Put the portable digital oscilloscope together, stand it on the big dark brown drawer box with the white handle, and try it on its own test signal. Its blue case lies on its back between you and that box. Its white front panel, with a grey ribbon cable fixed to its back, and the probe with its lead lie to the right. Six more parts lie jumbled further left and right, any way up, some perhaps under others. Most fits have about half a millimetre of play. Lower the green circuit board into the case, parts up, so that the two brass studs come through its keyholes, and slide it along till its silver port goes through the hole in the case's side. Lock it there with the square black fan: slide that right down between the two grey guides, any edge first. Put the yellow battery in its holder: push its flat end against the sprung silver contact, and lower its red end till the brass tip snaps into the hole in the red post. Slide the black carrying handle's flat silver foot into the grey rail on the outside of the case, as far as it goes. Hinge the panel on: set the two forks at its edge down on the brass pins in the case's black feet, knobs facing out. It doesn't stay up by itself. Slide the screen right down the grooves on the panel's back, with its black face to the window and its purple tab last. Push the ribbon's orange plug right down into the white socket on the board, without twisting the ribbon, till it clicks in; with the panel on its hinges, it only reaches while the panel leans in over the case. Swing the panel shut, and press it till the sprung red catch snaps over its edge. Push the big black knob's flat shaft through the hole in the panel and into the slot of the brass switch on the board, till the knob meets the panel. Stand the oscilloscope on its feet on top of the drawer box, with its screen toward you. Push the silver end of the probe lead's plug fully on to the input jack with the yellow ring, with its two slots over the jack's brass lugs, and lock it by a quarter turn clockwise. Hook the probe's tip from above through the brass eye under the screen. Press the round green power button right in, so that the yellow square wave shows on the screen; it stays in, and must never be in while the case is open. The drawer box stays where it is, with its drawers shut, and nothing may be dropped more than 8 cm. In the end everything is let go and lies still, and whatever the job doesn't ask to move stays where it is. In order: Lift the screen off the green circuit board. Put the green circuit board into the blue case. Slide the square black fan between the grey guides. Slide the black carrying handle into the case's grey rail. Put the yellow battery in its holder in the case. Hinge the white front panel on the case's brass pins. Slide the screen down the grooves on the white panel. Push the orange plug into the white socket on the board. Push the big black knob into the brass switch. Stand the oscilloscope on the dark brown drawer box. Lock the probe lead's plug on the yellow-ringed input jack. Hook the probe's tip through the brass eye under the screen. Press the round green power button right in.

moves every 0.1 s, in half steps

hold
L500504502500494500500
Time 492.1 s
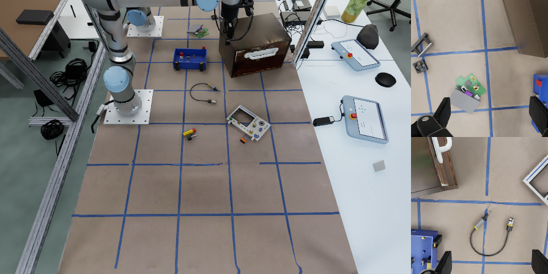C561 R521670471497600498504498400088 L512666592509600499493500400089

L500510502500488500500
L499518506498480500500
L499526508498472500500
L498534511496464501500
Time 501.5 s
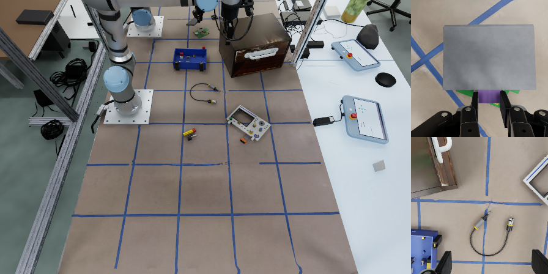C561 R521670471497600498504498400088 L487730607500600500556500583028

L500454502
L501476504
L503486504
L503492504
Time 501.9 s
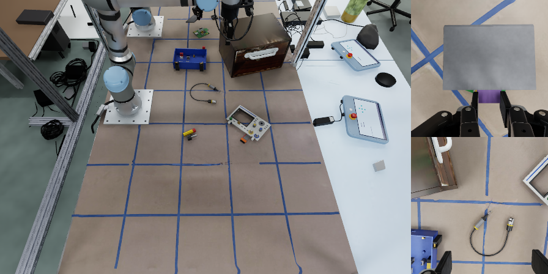C561 R521670471497600498504498400088 L486726607500600500556500583028

L502496502
hold
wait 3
L494516515505504503490
L481548548514516512490
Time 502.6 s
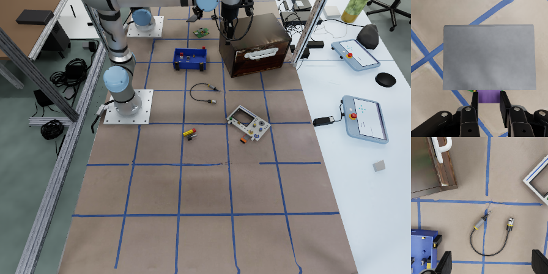C561 R521670471497600498504498400088 L487726608500600501556499583028

L460590591526532524490
L437620625534548537490
L423628640537554545490
L426610623533548541490
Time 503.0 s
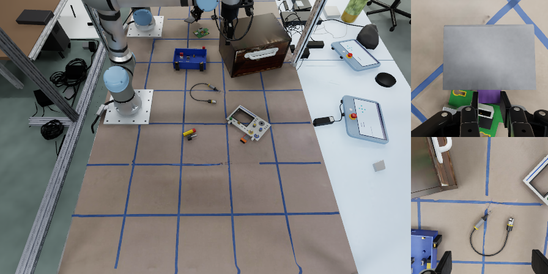C561 R521670471497600498504498400088 L481738621489598514569497573028

L443576588523536531490
L462546553513522520490
L478524528508512511490
L488512512503506506490
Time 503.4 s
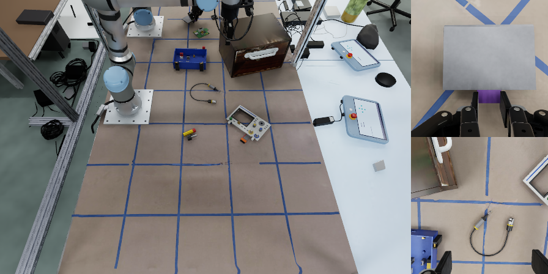C561 R521670471497600498504498400088 L476745629482595523577499564028

L493506505
L494504503
L496504501
hold
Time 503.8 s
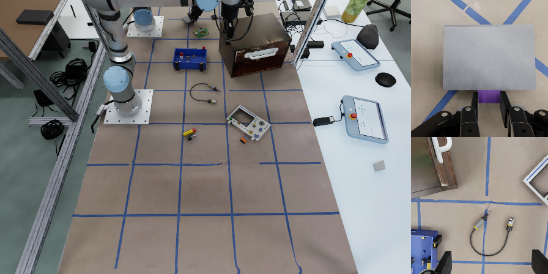C561 R521670471497600498504498400088 L475745629481595524578500563028

hold
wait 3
L502504500
L502508500
L502510500
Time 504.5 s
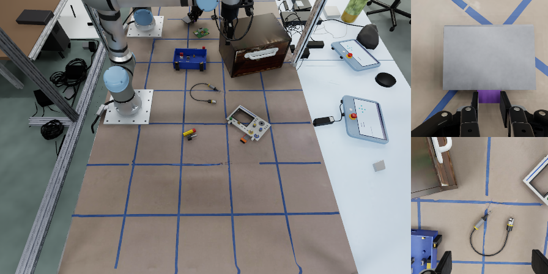C561 R521670471497600498504498400088 L475746629481595524578500563028

L500512500
L500512498
L500510498
L500510498
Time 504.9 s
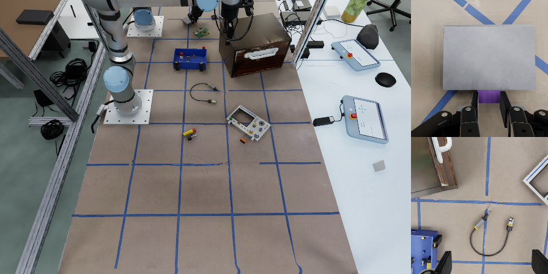C561 R521670471497600498504498400088 L475747629481595524577500563028

L500510500500500502490
L500510500
L500510500
L500508500
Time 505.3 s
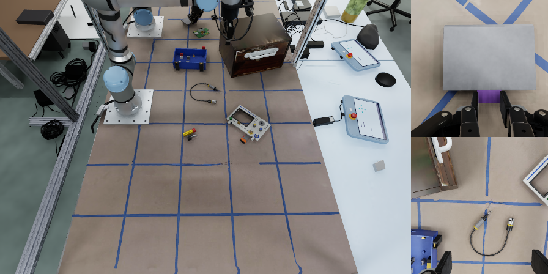C561 R521670471497600498504498400088 L475749629480595524577500563028

L502508500
L502506500
L502508500
L500508500
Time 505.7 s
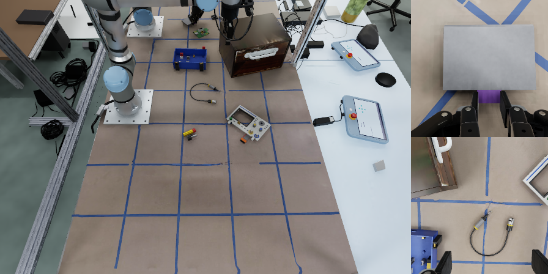C561 R521670471497600498504498400088 L475749629480595524577500563028

L500508500
L500506498
L500506498
L500506498
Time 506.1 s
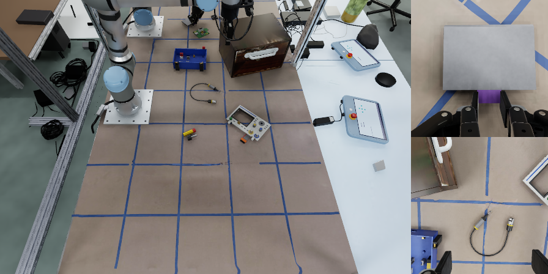C561 R521670471497600498504498400088 L475750629480595524577500563028

L500506500
L500506500
hold
hold
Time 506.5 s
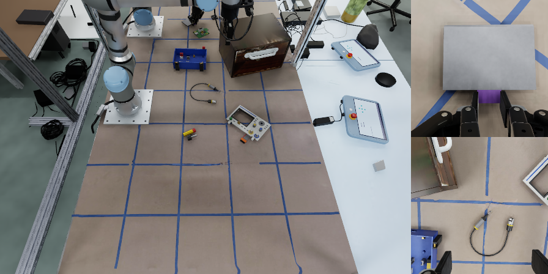C561 R521670471497600498504498400088 L475751629480595524577500563028

hold
hold
L500500500502500500517
L500498500502500500517
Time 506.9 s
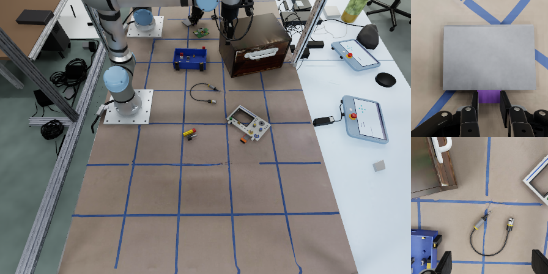C561 R521670471497600498504498400088 L475751629480595524577500563028

L500498500502500500517
L500498500500500500517
L500474500500500500512
L500450500
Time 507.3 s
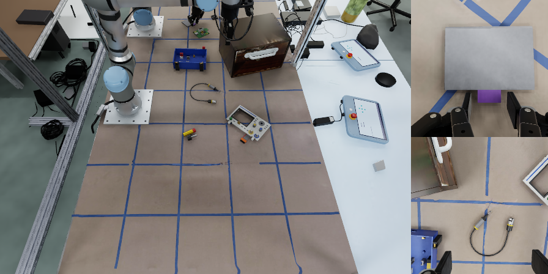C561 R521670471497600498504498400088 L475750629480595525577500563045

L500426500
L502410500
L502426500
L502448500
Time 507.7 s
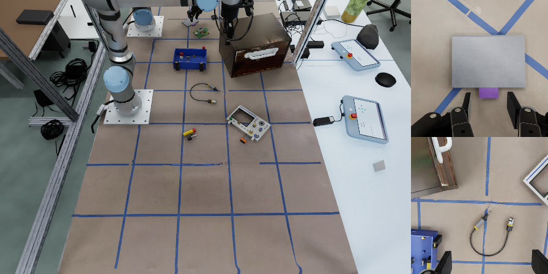C561 R521670471497600498504498400088 L475742629480595525577500563045

L502468500
L502484502
L502492502
L502494502
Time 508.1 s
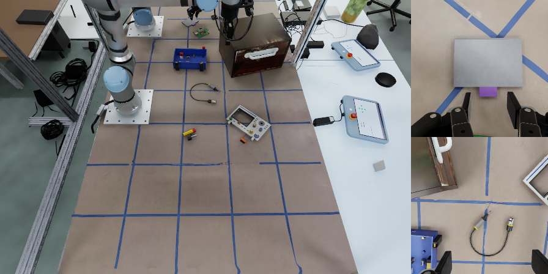C561 R521670471497600498504498400088 L475739629480595525577500563045

hold
hold
hold
hold
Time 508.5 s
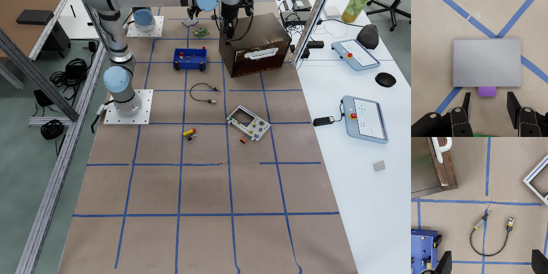C561 R521670471497600498504498400088 L475738629480595525577500563045

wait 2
L515500477491504493500
L551492427470510478500
L586476377450518463500
L596466363445522460500
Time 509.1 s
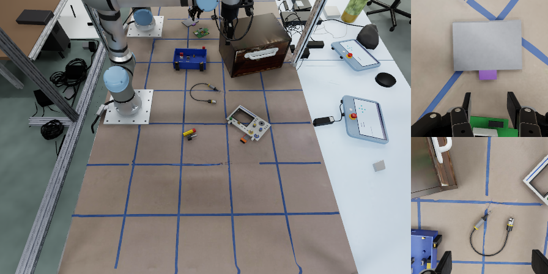C561 R521670471497600498504498400088 L480738623488598515579501561045

L577468388456518466500
L552476423472514478500
L530484457484508488500
L515492477493504493500
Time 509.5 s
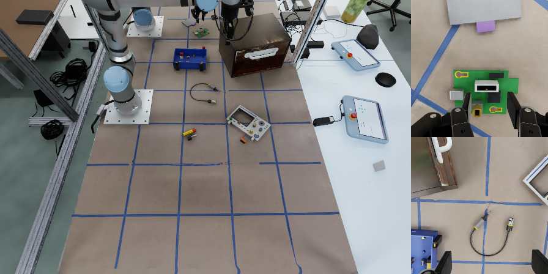C561 R521670471497600498504498400088 L488735612499600501583500556045

L506496489
L503498493
hold
hold
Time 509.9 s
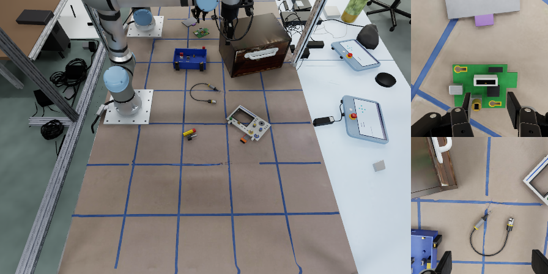C561 R521670471497600498504498400088 L489734611501600500583499555045

hold
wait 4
L500508502500500502508
L500516502500500500508
L500524500500500500508
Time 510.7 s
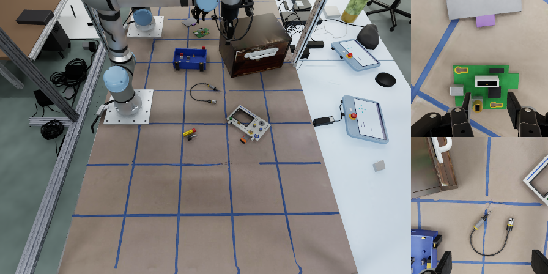C561 R521670471497600498504498400088 L488735611500600500583500555049

L500528500500500500508
L500532500
L500532500
L500534500
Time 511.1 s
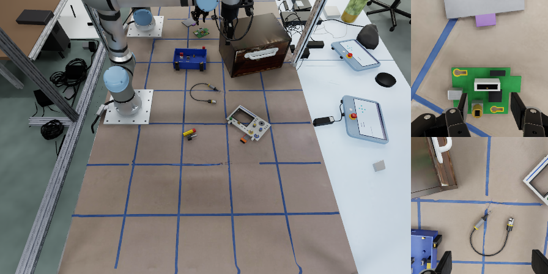C561 R521670471497600498504498400088 L488738611500600500583500555053

L500534500
L500532500
L500526498
L502524498
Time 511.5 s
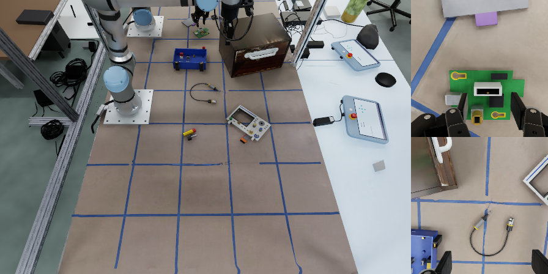C561 R521670471497600498504498400088 L488742611500600500583500555053

L502522498
L502522500
L500520500
L500518500
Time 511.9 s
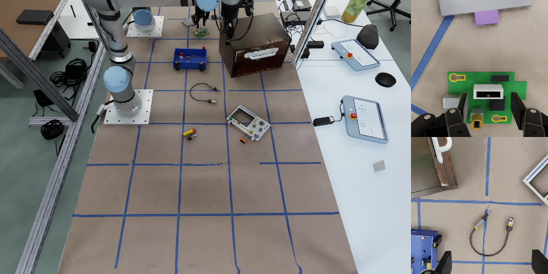C561 R521670471497600498504498400088 L488745611500600500583500555053

L500516500
L500514500
L502514500
L502512500
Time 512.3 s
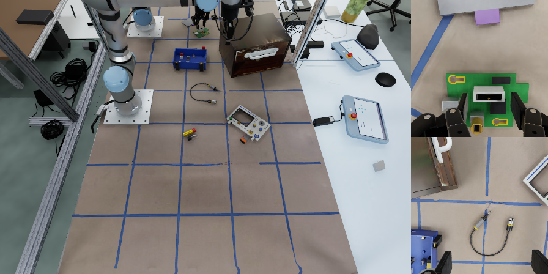C561 R521670471497600498504498400088 L488746611500600500583500555053

L502512500
L500510500
L500510500
L500508500
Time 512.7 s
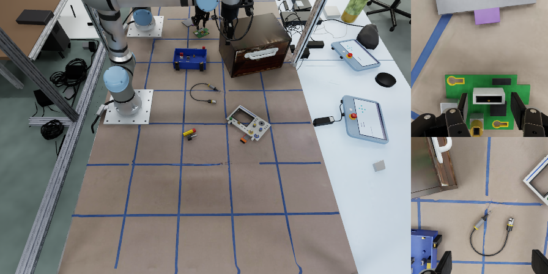C561 R521670471497600498504498400088 L488748611500600500583500555053

L500508500
L500508500
L502508500
L502508500
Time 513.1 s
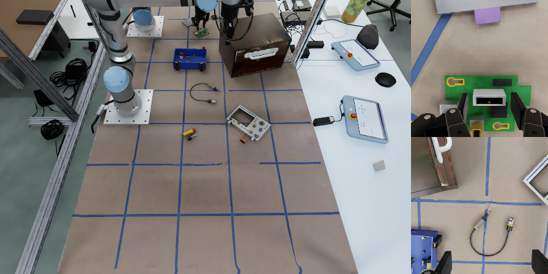C561 R521670471497600498504498400088 L488749611500600500583500555053

L502508500
L500510500
L500510500
L500510500
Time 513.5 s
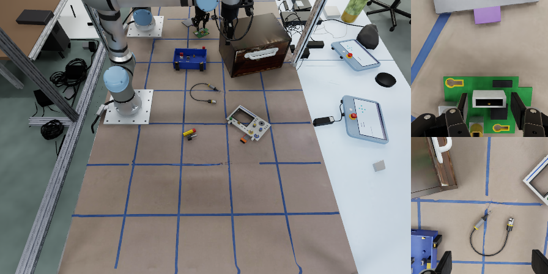C561 R521670471497600498504498400088 L488750611500600500583500555053

L500508500
L502508500
L502506500
L502504500
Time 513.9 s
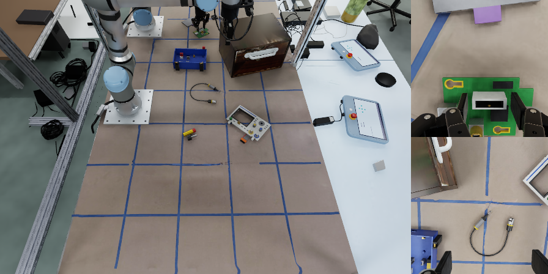C561 R521670471497600498504498400088 L488750611500600500583500555053

hold
hold
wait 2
L500500500500500500460
L500500500500500500460
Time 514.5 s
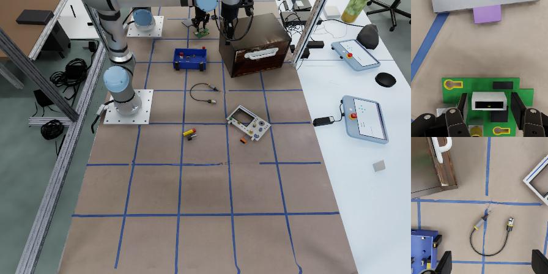C561 R521670471497600498504498400088 L488751611500600500583500555053

L500500500500500500460
hold
L500480500500500500462
L500460500500500500462
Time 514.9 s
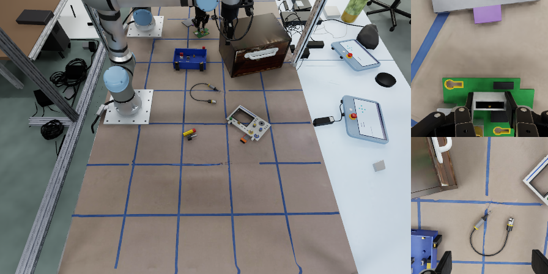C561 R521670471497600498504498400088 L488750611500600500583500555039

L498438490500512500462
L499422482500526500490
L498420472500540500490
L497424466500548500490
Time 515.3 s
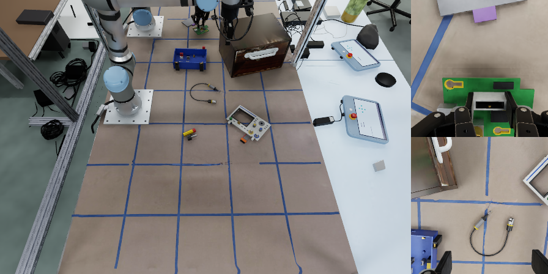C561 R521670471497600498504498400088 L488742609500600500588500548039

L496428462500554500490
L496432460500558500490
L498434460500560500490
L498436460500560500490
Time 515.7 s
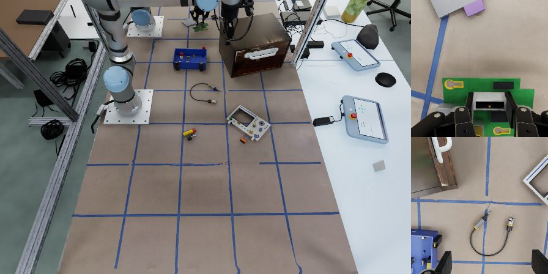C561 R521670471497600498504498400088 L487734604500600500597500526039

L498436460500560500490
L497436458500560498490
L495436458500560498490
L495438458500562498490
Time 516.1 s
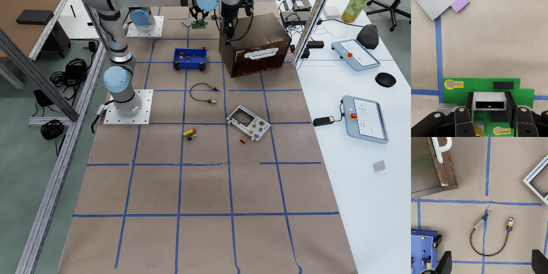C561 R521670471497600498504498400088 L487727599500600500600500501039

L495438458500562500490
L495438458500562500490
L497452470500570500490
L499466480500580500490
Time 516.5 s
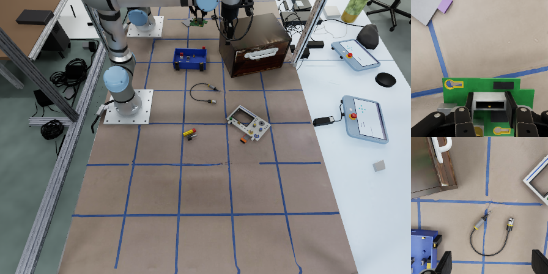C561 R521670471497600498504498400088 L486720594500600499597500475039

L500478490500564500490
L499488494502546500490
L500492498502526500490
L500496500502514500490
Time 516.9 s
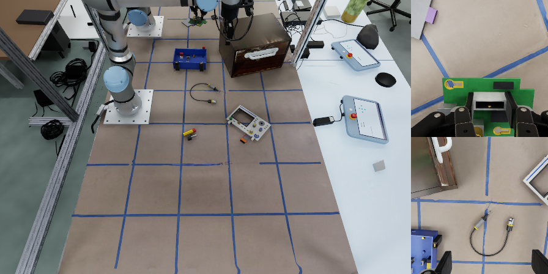C561 R521670471497600498504498400088 L486719593500600500589500454039

L500496500500506500490
hold
hold
hold
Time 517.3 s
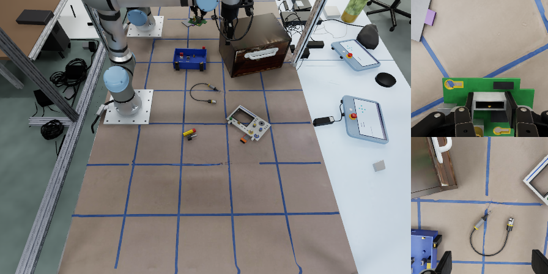C561 R521670471497600498504498400088 L486718593500600500588500452039

L502500500500500498490
L503500495500506498490
L505502491500514498490
L503504483500524500490
L504506473500534500490
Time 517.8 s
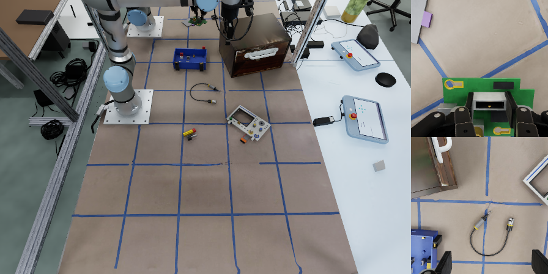C561 R521670471497600498504498400088 L487718592500600500585499448039

L506508465500546500490
L510508458500556500490
L510510450500566500490
L509510444500574500490
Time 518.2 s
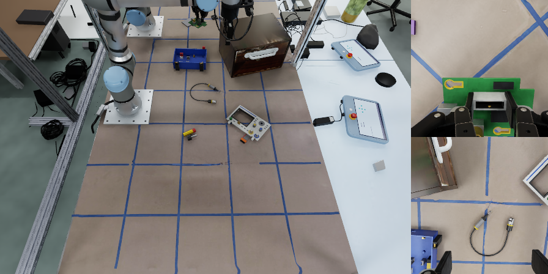C561 R521670471497600498504498400088 L488719588500600499572499430039

L510512436500582498490
L509512430500590498490
L508514424500596498490
L505514418500602498490
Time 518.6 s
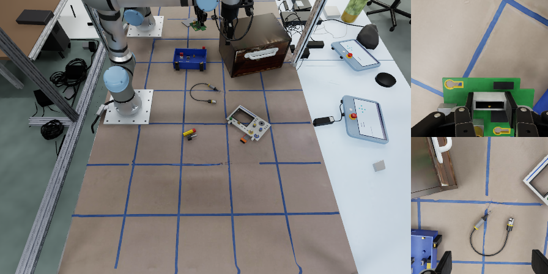C561 R521670471497600498504498400088 L489720580501600499542499409039

L504516412500606500490
L502518409502610500490
L499518405502612500490
L494520402502614500490
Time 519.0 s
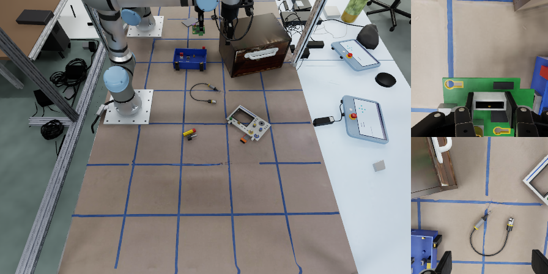C561 R521670471497600498504498400088 L489722569501600499498499400039

L492520400500616500490
L490520398500616500490
L486522399500616500490
L484522399500614500490
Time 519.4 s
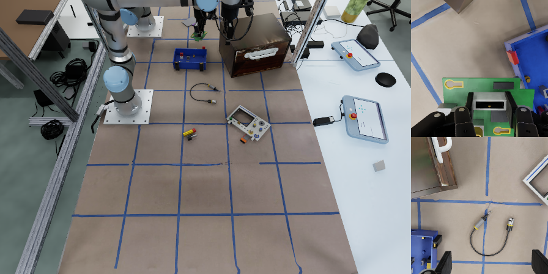C561 R521670471497600498504498400088 L488724557500600498452499412039

L480522402502612500490
L479522404502608500490
L475522407502604500490
L474522411502600500490
